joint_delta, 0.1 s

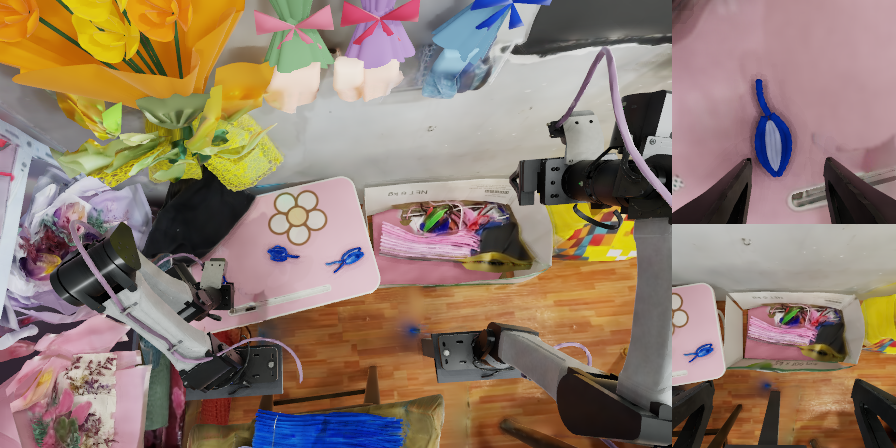R joints -12 75 90 -78 -6 -12, 281 -318 492, 46 0 -89, 2 -100 0, 90. L joints 32 132 17 37 12 35, 187 352 50, 29 -6 -96, -8 -100 4, 46. Camera 59 36 1029, 29 -1 -96, -6 -100 -1

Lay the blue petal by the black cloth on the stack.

L505493500514493496501
